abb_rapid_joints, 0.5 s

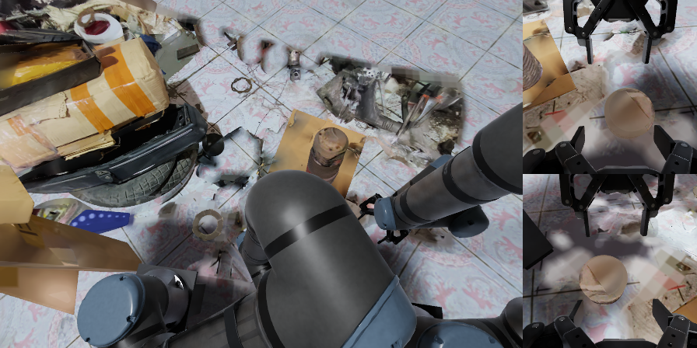R joints -79 -127 -141 -23 118 -130, 271 -257 120, -40 41 -82, 72 70 0, 88. L joints -146 -146 -136 46 96 -9, 196 -178 123, 40 -41 -82, -71 -70 0, 87. Camera 78 1 1002, 37 11 -92, 13 -99 -7
T_ROB_R: MoveAbsJ [-79.5,-127.1,-141.0,-23.5,118.2,-129.6], vmax, fine, tool0;
T_ROB_R: g_MoveTo 87.6;
T_ROB_L: MoveAbsJ [-146.1,-145.7,-135.9,45.9,96.2,-9.1], vmax, fine, tool0;
T_ROB_L: g_MoveTo 86.8;

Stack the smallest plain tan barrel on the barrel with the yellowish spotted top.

T_ROB_R: MoveAbsJ [-79.1,-130.0,-141.5,-21.2,117.3,-132.2], vmax, fine, tool0;
T_ROB_R: g_MoveTo 87.2;
T_ROB_L: MoveAbsJ [-149.7,-147.9,-133.8,45.1,99.5,-14.6], vmax, fine, tool0;
T_ROB_L: g_MoveTo 87.2;
